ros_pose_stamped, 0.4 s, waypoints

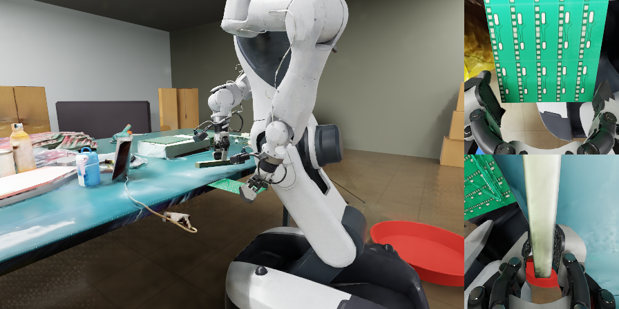R 157 120 59, -14 18 -97, 85 -48 -21, 27. L -49 237 -15, 41 -6 -91, -13 -99 1, 112. Camera -419 1024 316, 49 -84 -21, -86 -50 0
right_pose: {position: {x: 0.1565, y: 0.1204, z: 0.0593}, orientation: {x: -0.860, y: -0.497, z: 0.016, w: 0.115}}
right_gripper: {position: 0.0274}
left_pose: {position: {x: -0.0488, y: 0.2370, z: -0.0154}, orientation: {x: 0.976, y: -0.061, z: 0.210, w: 0.019}}
left_gripper: {position: 0.1116}

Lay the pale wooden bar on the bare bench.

right_pose: {position: {x: 0.1986, y: 0.0165, z: 0.0703}, orientation: {x: -0.948, y: -0.281, z: -0.002, w: 0.147}}
right_gripper: {position: 0.0139}
left_gripper: {position: 0.0881}
